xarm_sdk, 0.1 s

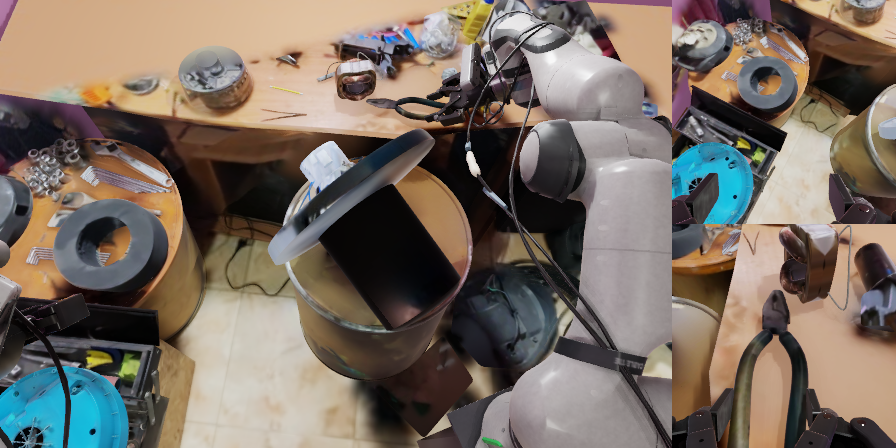R 743 -455 28, 39 66 -65, 86 -51 0, 64. L 349 330 434, 47 1 -88, 1 -100 -1, 89. Camera 90 44 998, 40 -15 -90, -35 -94 0
right.set_servo_cartesian([742.5, -455.0, 27.7, -179.9, -49.7, 59.4])
right.set_gripper_position(609)
left.set_servo_cartesian([349.1, 330.0, 434.1, -179.6, -28.0, 0.4])
left.set_gripper_position(845)

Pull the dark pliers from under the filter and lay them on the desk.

right.set_servo_cartesian([744.7, -455.2, 16.3, -180.0, -49.8, 59.1])
right.set_gripper_position(291)
